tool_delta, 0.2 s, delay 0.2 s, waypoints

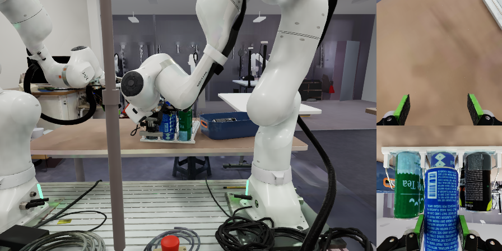R -101 180 954, 15 42 90, -99 -1 17, 53. L -379 216 1172, 17 86 48, 84 12 -53, 84. Camera 320, 0 24 97, 100 1 0

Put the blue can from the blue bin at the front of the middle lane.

R475500555499500500460
